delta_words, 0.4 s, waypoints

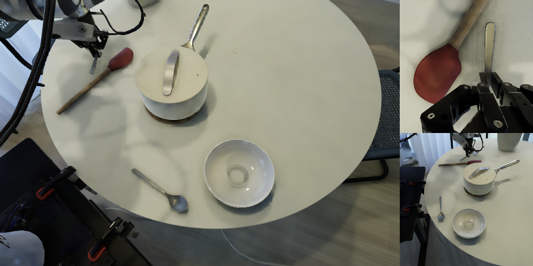R -346 640 629, 0 100 0, -100 0 9, 9. Camera 671, 0 89 46, 100 0 0

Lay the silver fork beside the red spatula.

R left 1 down 18 away 8 cw 1 close 9
